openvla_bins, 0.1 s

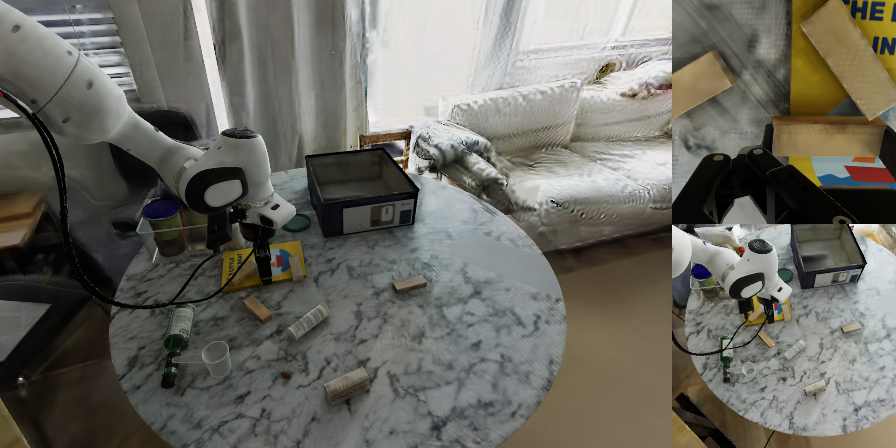R -166 114 868, 1 82 57, -25 -55 80, 75. Camera 602, -2 -82 -57

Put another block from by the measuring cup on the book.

128 128 128 128 129 128 99
